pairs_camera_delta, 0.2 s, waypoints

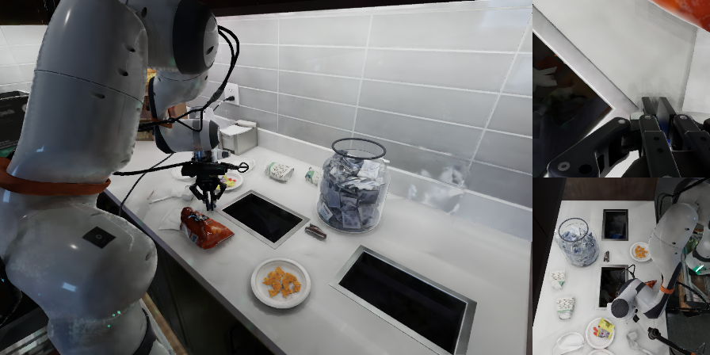R -201 105 939, 3 96 29, -100 3 -1, 12. Camera 574, -1 -87 -50

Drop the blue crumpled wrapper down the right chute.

position x=-1 y=-4 z=+7 rotation rx=+0.0 ry=-0.3 rz=+0.0 grip=-1
